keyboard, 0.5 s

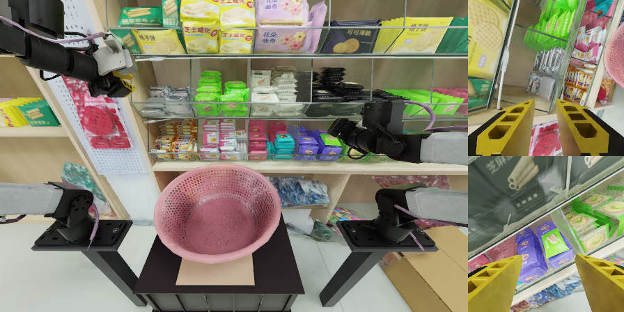R 395 258 533, 18 31 93, 87 39 -30, 74. L -294 81 496, 38 42 82, 29 79 -54, 29. Camera 428, 0 55 83, 100 0 0

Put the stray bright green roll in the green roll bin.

R> a3 f33 w11 k4 l11 z11 L> x1
